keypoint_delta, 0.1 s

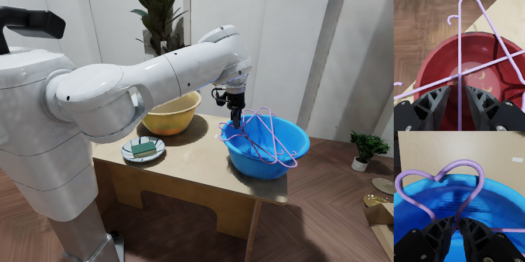R 173 457 806, 11 99 -1, 23 -1 97, 14. L -647 517 1060, -18 91 38, 92 1 40, 24. Camera 637, 0 51 86, 100 0 0

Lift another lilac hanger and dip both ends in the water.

R497465503503500519497499493 L503467496506498504497499500
